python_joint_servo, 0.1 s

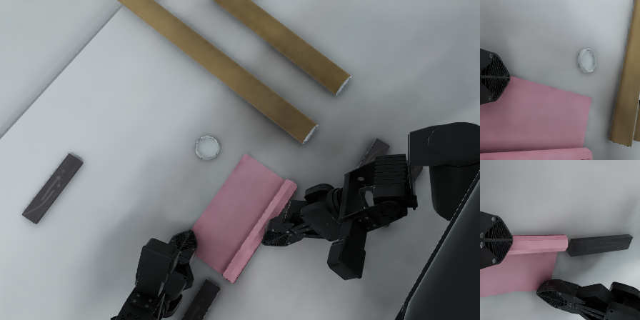R joints 17 -48 48 -134 41 30 29, 227 -15 40, 36 58 -73, 86 9 50, 0. L joints 6 42 -28 -116 2 31 -39, 331 81 18, 25 -68 -69, -94 -34 0, 0. Camera 194 96 844, 19 -22 -96, -76 -66 0
right.servo_j([0.290, -0.836, 0.841, -2.341, 0.720, 0.518, 0.504])
right.gripper.move(0.000)
left.servo_j([0.099, 0.729, -0.492, -2.022, 0.043, 0.535, -0.686])
left.gripper.move(0.000)

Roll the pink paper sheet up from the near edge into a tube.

right.servo_j([0.242, -0.816, 0.825, -2.331, 0.705, 0.522, 0.545])
left.servo_j([0.102, 0.729, -0.495, -2.019, 0.041, 0.546, -0.684])
